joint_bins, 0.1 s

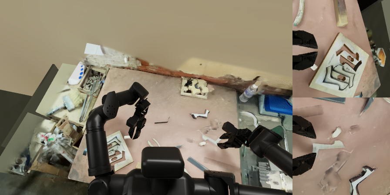R joints -21 -118 46 -127 -58 22 33, 301 -404 73, 17 29 -94, 86 -52 -1, 39. L joints 69 167 39 -74 22 -80 -70, 301 152 84, -49 27 -83, 49 87 -1, 9. Camera -22 36 1176, 49 3 -87, 4 -100 -1

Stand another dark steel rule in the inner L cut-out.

128 128 128 128 128 128 128 107 127 129 125 132 136 136 130 28
